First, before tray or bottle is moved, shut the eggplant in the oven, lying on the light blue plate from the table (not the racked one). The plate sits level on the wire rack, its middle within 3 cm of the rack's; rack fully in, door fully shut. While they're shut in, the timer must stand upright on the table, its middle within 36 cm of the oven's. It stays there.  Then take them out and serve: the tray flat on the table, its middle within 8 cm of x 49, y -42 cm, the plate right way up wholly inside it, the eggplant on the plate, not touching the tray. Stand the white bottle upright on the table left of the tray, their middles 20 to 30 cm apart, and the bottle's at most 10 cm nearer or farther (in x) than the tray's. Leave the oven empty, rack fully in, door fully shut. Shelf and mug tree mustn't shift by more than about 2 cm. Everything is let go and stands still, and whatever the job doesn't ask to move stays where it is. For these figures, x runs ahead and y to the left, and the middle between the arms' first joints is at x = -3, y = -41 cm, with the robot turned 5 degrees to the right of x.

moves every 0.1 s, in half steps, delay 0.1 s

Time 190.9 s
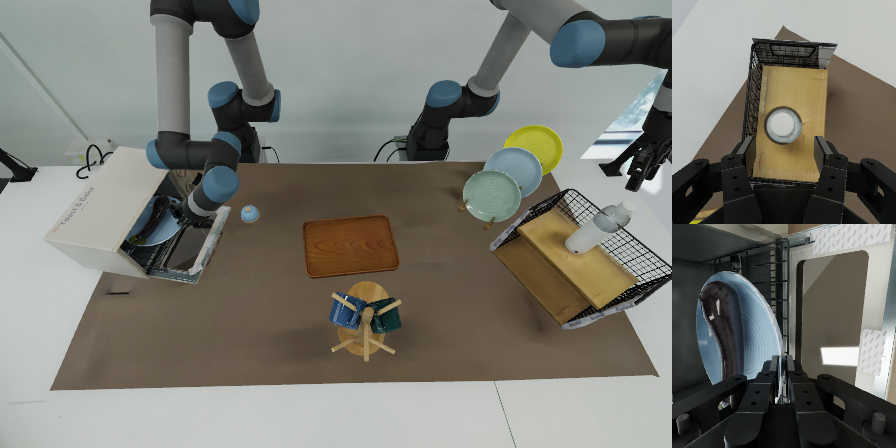C556 R390690380436576510575565488006 L667620365519594471416500446052

R721510410500468500494
R698510423500472500494
R772516421500464500494
R712514446500472500494
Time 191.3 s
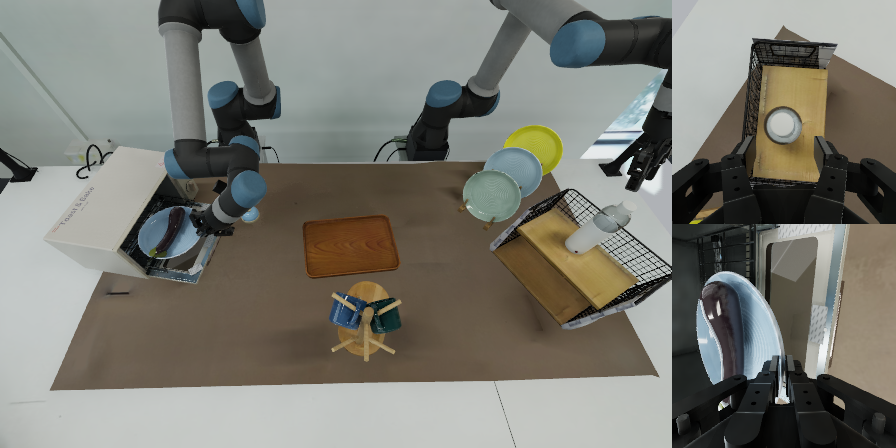C556 R412691370435576502576565497006 L667620365519594471416500446052

R789522456502464502494
R729520472502472502494
R812526492502462502494
R744522503502470502494
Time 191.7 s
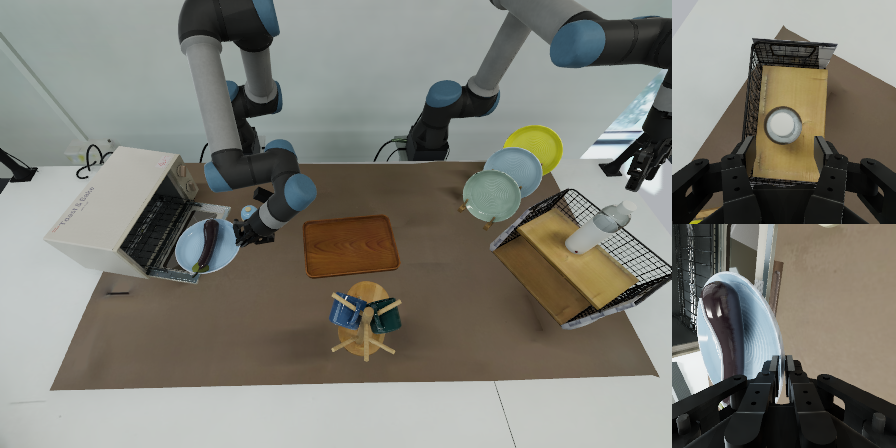C556 R442692364435576494575565507006 L667620365519594471416500446052

R819530533500460502494
R747526535500470500494
R808534570500462502494
R736530562500472502494
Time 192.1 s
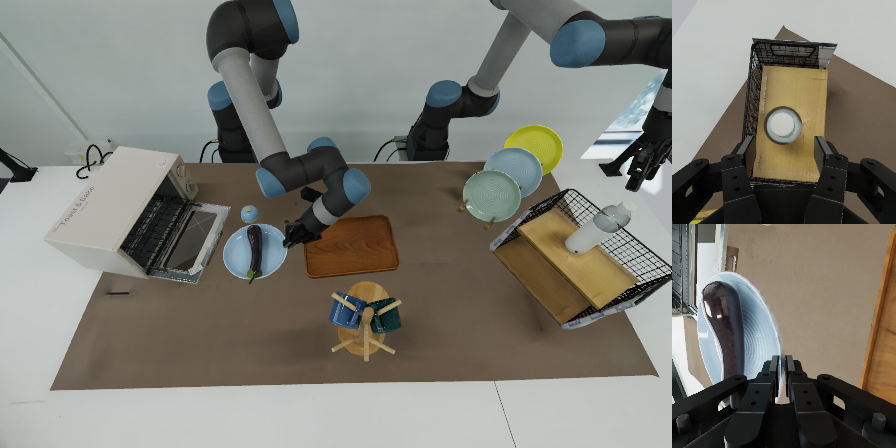C556 R476694367436575484574566517006 L667620365519594471416500446052

R779536600500466502494
R710530584502474502494
R731534610502470502494
R721534620502472502494
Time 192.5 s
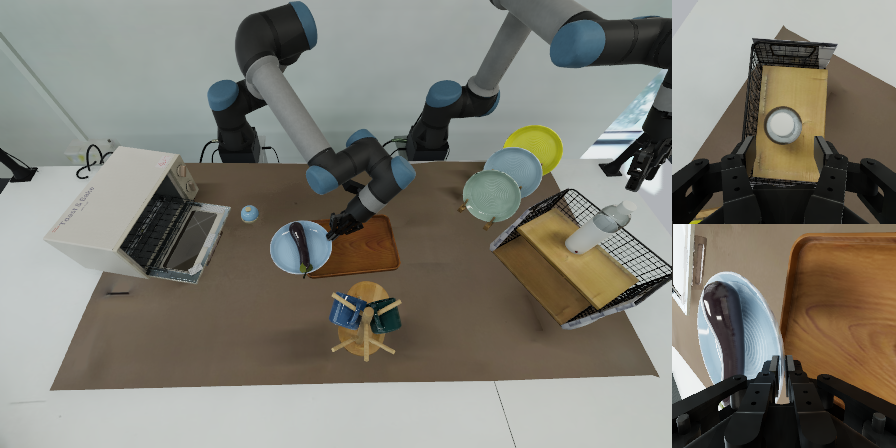C556 R506697376439575476571566526006 L667620365519594471416500446052

R689532611500476502494
R636526586500482502494
R583520556500490502494
R543516531500494502494
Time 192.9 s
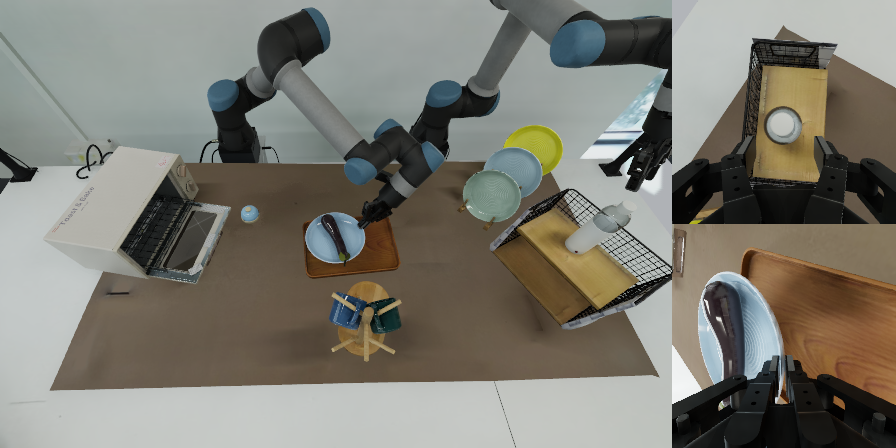C556 R527699388441575470568566533006 L667620365519594471416500446052

R520512517
R508512508
R502510504
R500510502
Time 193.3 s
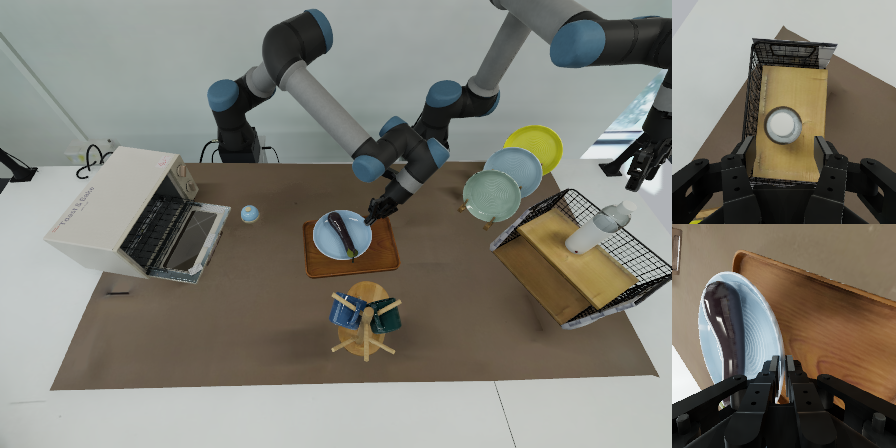C556 R530700390441575469567566533006 L667620365519594471416500446052

R498508500
R498504500
hold
hold
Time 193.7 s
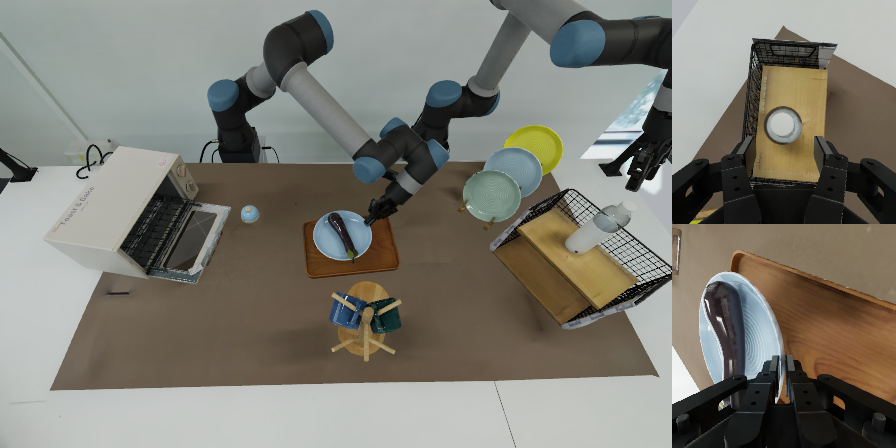C556 R530701390441575469567567534006 L667620365519594471416500446052

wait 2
R500530498
R502588500500500504494
R502616500
R500604500
R500576502
